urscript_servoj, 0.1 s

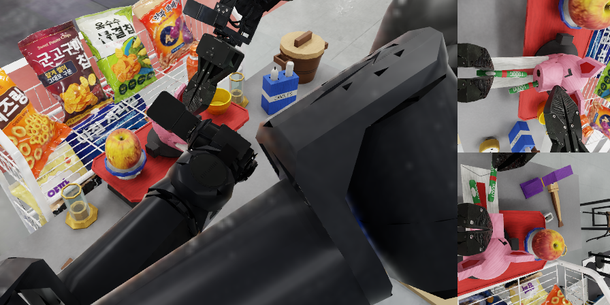R joints -90 -48 107 -101 -59 26 30, 468 -44 170, 8 65 -76, 99 -12 1, 0. L joints -54 56 -92 -135 115 -5 49, 351 -3 147, 44 -50 -74, -12 -85 51, 10. Camera -13 426 726, 44 -55 -71, -78 -62 0
servoj([-1.5793, -0.8401, 1.8608, -1.7673, -1.0353, 0.4532, 0.5232]) # right
rq_move(255) # right
servoj([-0.9467, 0.9794, -1.6000, -2.3575, 1.9991, -0.0930, 0.8499]) # left
rq_move(228) # left

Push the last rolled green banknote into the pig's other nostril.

servoj([-1.5734, -0.8368, 1.8684, -1.7664, -1.0298, 0.4592, 0.5155]) # right
servoj([-0.9598, 0.9752, -1.5902, -2.3427, 2.0045, -0.0865, 0.8407]) # left
rq_move(255) # left
